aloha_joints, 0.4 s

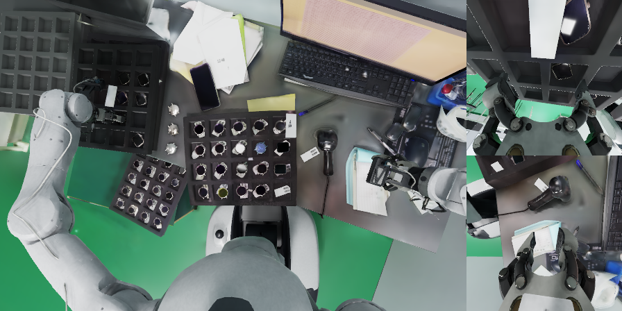R joints 0 10 -11 -110 -35 -56 22, 304 -356 146, 18 55 -82, 95 -31 0, 42. L joints -1 -41 23 -45 -6 -10 -64, 483 534 77, 1 15 -99, -12 -98 -15, 115. Camera 346 -75 991, -1 15 -99, -1 -99 -15
[-0.018, -0.722, 0.405, -0.793, -0.104, -0.170, -1.116, 0.96, 0.007, 0.178, -0.189, -1.920, -0.617, -0.969, 0.387, 0.35]

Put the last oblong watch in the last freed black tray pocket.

[-0.027, -0.705, 0.381, -0.819, -0.151, -0.182, -1.140, 0.78, 0.007, 0.178, -0.189, -1.920, -0.617, -0.969, 0.387, 0.35]
